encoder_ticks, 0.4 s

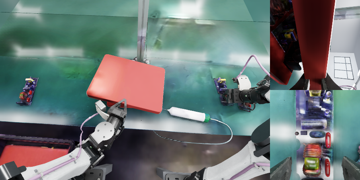R joints -38 123 88 -37 -16 -40, 402 -481 46, 40 4 -91, 9 -100 -1, 64. L joints -41 77 10 54 -23 -90, 296 59 148, 93 -29 -21, 17 -14 97, 10. Camera 91 0 696, 44 2 -90, 5 -100 0
1618,3452,3051,1628,1862,1592,64,1584,2927,2164,2663,1788,1020,10

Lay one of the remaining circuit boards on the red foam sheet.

1618,3452,3051,1627,1862,1592,64,1532,3012,2226,2747,1619,975,0
